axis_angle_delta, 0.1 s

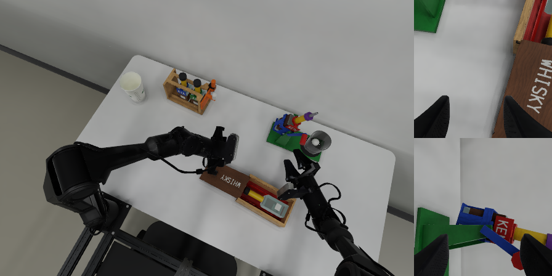R 400 -190 149, 76 61 -23, 33 -6 94, 59. L 327 4 140, 31 -51 -80, -95 -23 -22, 42. Camera 109 -19 869, 31 14 -94, 42 -91 0

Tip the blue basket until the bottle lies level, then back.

right position: 0.1 0.0 -0.6; rotation: 0.59 0.56 -0.58 8.2; gripper: 6.0
left position: -1.5 2.0 -1.6; rotation: 0.44 0.54 -0.72 8.2
